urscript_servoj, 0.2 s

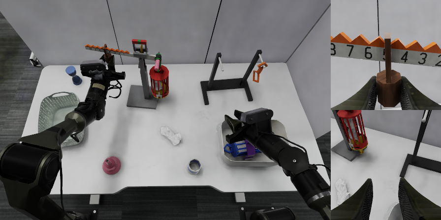R joints 10 56 -31 59 17 -67, 291 -198 245, 78 41 -47, 46 -89 -1, 29. L joints -13 103 -57 -12 -38 12, 519 209 253, 99 -11 -10, -11 -99 -2, 25. Camera -1 11 857, 46 0 -89, -1 -100 0
servoj([0.1683, 0.9845, -0.5481, 1.0304, 0.3009, -1.1747]) # right
rq_move(182) # right
servoj([-0.2230, 1.7993, -1.0000, -0.2046, -0.6598, 0.2153]) # left
rq_move(192) # left

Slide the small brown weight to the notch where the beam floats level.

rq_move(178) # right
servoj([-0.2382, 1.7698, -1.0112, -0.2406, -0.6350, 0.2533]) # left
rq_move(255) # left
